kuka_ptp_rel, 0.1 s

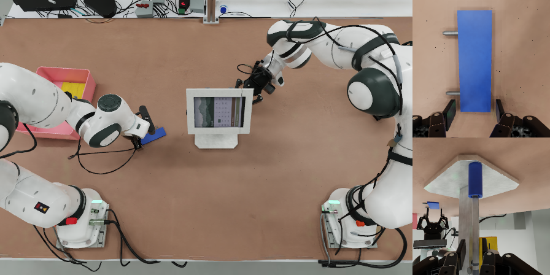R joints 27 38 -4 -102 64 91 34, 390 -94 137, -67 66 -35, -70 -71 -1, 27. L joints -27 5 -7 -166 11 171 21, 275 332 12, 0 0 -100, -90 -43 0, 58. Camera -96 30 1036, 36 0 -93, 0 -100 0

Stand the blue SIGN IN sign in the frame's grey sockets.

R: PTP_REL {A1 -0.04, A2 0.02, A3 0.05, A4 0.01, A5 -0.02, A6 0.02, A7 0.01}
R: GRIP(26.2)
L: GRIP(58.0)
